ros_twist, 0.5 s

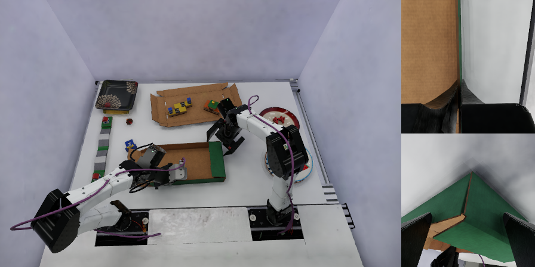R 306 -90 61, 6 22 -97, -66 -73 -20, 92. L 148 113 45, 6 -62 -78, -100 -4 -4, 2. Camera -158 4 953, 51 -2 -86, -3 -100 1

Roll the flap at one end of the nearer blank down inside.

right_twist: {linear: {x: -0.013, y: -0.003, z: 0.013}, angular: {x: 0.30, y: -0.22, z: 0.14}}
right_gripper: {position: 0.092}
left_twist: {linear: {x: 0.000, y: 0.000, z: 0.000}, angular: {x: 0.00, y: 0.00, z: 0.00}}
left_gripper: {position: 0.000}
